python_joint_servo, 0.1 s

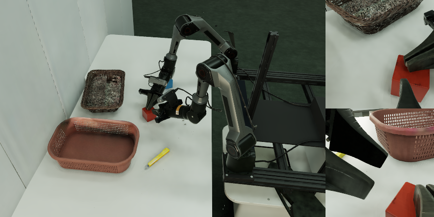R joints 20 137 -56 -55 -67 11, 365 4 62, 31 92 -24, 95 -32 -2, 4. L joints -45 118 -29 -11 -59 3, 317 40 88, 74 -51 -44, -57 -82 -1, 39. Camera 215 966 968, 6 -73 -69, -100 -9 1
right.servo_j([0.352, 2.388, -0.979, -0.964, -1.174, 0.185])
right.gripper.move(0.004)
left.servo_j([-0.784, 2.051, -0.507, -0.197, -1.025, 0.048])
left.gripper.move(0.039)

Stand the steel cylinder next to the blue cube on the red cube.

right.servo_j([0.353, 2.368, -0.972, -0.970, -1.164, 0.200])
right.gripper.move(0.023)
left.gripper.move(0.038)
